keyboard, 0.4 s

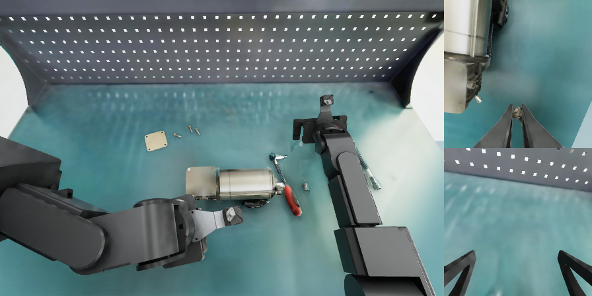R 289 503 395, 8 52 85, 99 -14 -1, 99. L -53 426 64, 20 96 18, 21 13 -97, 11. Base. Camera 578, 0 86 51, 100 0 0

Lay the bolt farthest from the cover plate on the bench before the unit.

L> a9 f94 s32 k6 e12 j1 x11
